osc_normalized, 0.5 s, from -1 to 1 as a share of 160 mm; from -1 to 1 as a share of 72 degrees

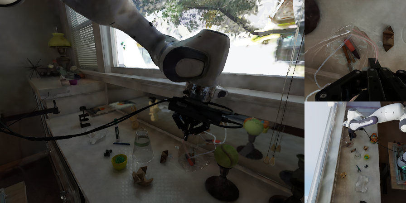R 613 -161 120, 7 25 -96, -41 89 20, 2. Camera 208 -444 396, 63 72 -28, 75 -66 -2

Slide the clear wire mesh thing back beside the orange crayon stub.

[-0.003, 0.000, 0.000, 0.004, 0.001, 0.000, 0.10]
